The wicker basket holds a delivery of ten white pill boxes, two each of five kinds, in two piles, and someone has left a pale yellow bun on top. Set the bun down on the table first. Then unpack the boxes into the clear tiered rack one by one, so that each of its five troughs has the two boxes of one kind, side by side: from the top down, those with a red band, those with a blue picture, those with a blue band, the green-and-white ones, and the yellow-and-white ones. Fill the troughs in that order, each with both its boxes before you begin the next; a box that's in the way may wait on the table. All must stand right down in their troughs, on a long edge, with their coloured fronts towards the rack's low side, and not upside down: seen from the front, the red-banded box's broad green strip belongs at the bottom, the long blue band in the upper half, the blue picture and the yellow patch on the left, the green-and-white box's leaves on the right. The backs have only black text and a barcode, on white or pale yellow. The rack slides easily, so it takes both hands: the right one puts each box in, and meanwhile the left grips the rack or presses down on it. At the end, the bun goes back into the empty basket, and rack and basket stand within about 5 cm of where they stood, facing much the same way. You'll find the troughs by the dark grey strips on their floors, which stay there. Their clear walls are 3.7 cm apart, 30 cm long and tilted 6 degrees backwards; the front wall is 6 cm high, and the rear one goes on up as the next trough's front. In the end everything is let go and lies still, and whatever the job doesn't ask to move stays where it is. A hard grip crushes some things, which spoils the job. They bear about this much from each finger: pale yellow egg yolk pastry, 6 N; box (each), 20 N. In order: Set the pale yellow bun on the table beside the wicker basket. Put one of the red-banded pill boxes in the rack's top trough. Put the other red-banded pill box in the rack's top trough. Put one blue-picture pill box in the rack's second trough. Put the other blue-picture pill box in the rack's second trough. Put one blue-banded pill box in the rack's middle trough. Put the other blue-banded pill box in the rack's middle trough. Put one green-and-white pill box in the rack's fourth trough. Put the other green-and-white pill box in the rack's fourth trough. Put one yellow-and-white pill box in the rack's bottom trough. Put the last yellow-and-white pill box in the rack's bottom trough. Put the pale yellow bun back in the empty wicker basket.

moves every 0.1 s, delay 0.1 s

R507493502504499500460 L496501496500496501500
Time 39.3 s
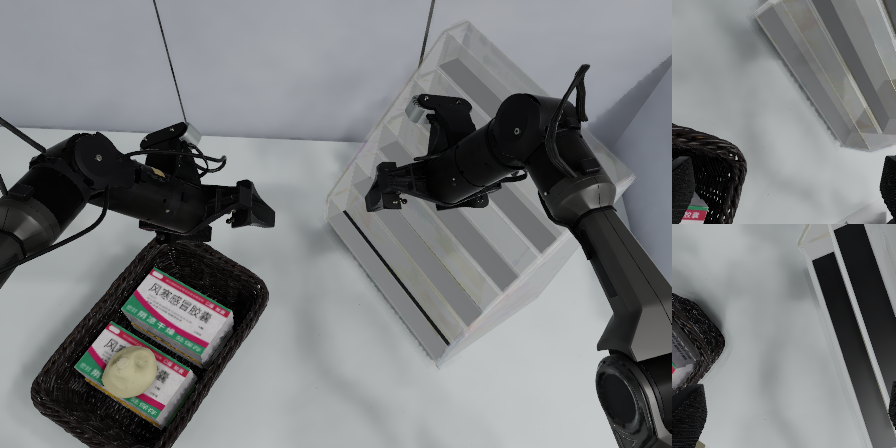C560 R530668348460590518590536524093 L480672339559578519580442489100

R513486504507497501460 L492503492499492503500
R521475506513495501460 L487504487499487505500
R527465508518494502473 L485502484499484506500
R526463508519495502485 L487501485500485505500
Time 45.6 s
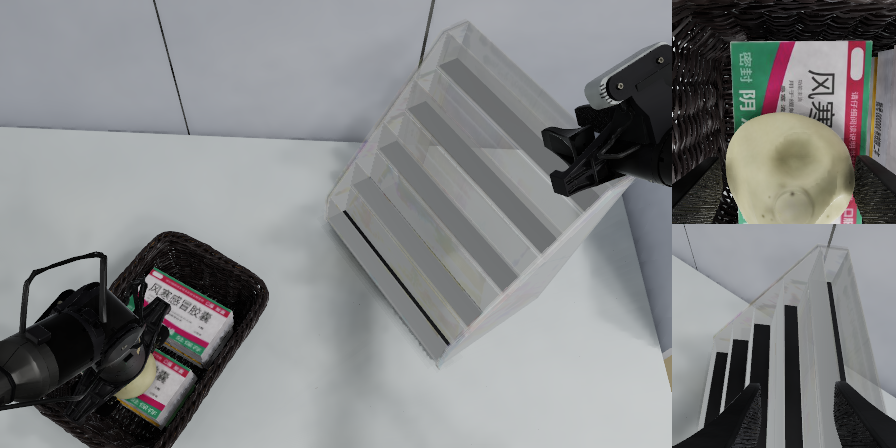C560 R567627350463561571584488554040 L444699300486598511550498587068

L501499500500500500495
L500499500500500500495
L500499500500500500495
L500499500500500500495
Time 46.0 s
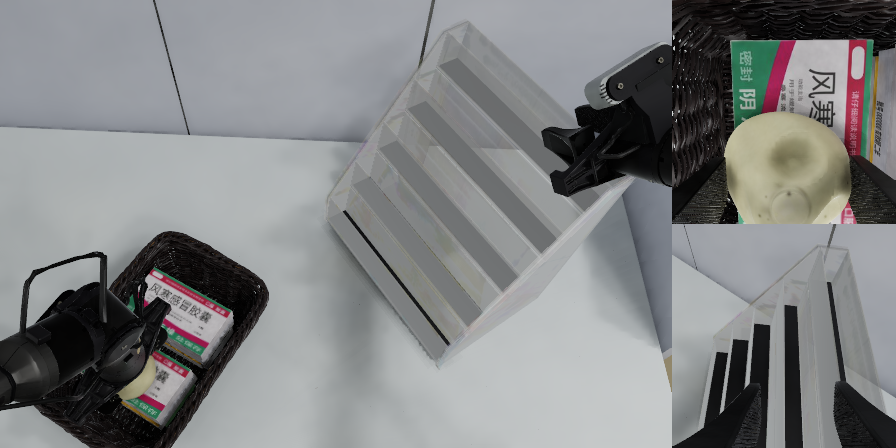C560 R567627350463561571584488554040 L444699300486598511550498587061

hold
hold
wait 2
L500496500
L500493500
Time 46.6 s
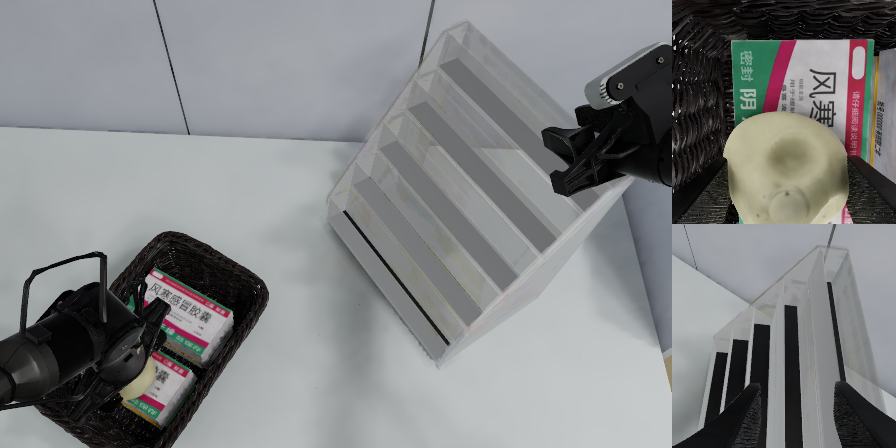C560 R567627350463561571584488554040 L444699300486598510549498587060

L500485500
L500477501
L500475501
L500477500
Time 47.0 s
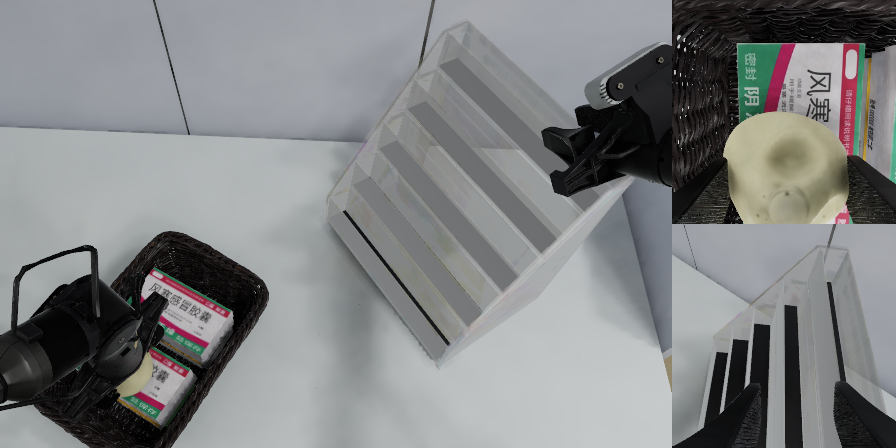C560 R567627350463561571584488554040 L444693300486598510549498587060

L500486499
L500493499
L500497500
L500498501
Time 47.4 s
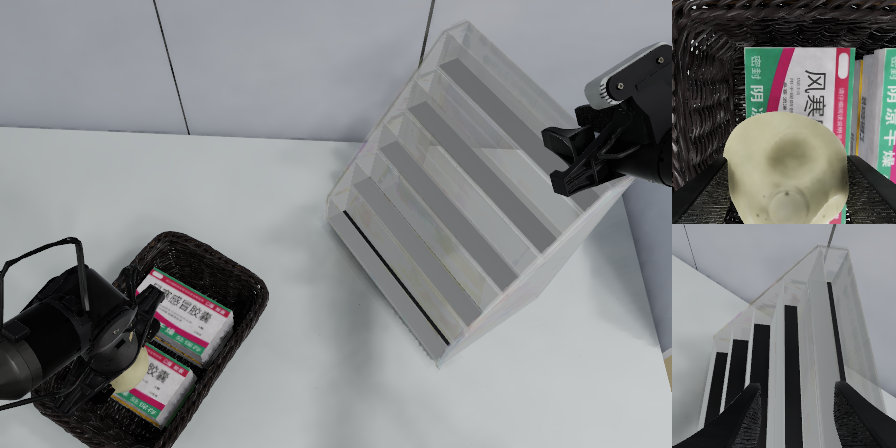C560 R567627350463561571584488554040 L444690300486598510549499587060

L500498501
hold
hold
hold
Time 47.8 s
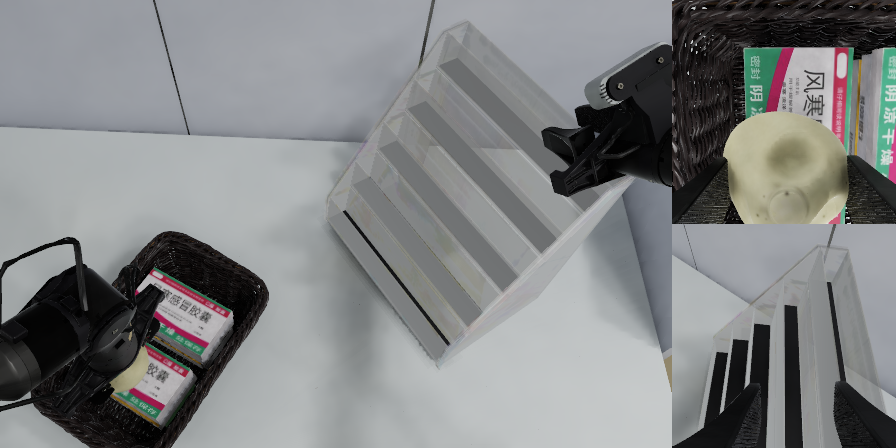C560 R567627350463561571584488554040 L444690300486598510549498587060

hold
L492500508
L484500515
L475500523
L471501529
L470502531
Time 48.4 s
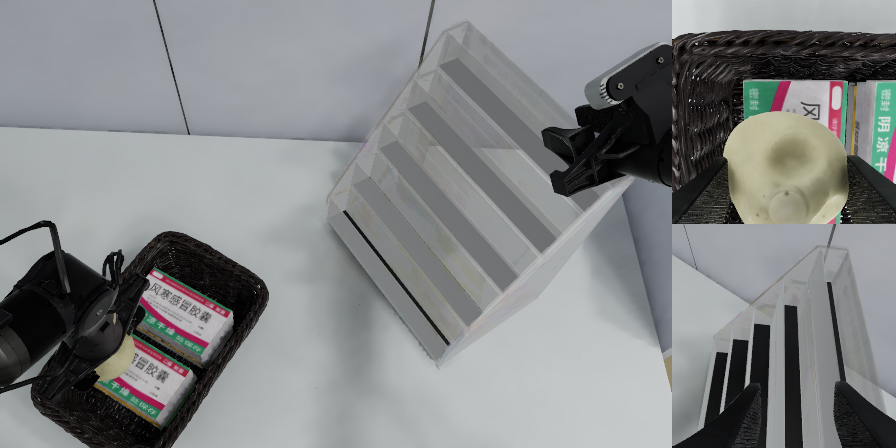C560 R567627350463561571584488554040 L435689306486598509548499587060

L469502532
L469502532
L469503532
L469503533501501500500
